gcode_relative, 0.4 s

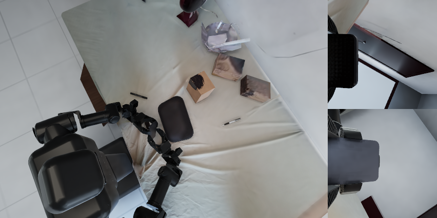R 336 65 195, -13 96 26, 84 24 -48, 69. L 349 73 224, 42 -87 25, -83 -26 49, 69. Camera 343 -63 1263, 12 20 -97, 87 -49 0

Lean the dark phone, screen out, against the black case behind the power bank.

T1 G91 G1 X0.0 Y0.0 Z0.0 A0.0 B0.0 C-0.1 S94.4
T2 G91 G1 X-0.1 Y0.0 Z-0.3 A0.0 B0.0 C0.0 S54.9
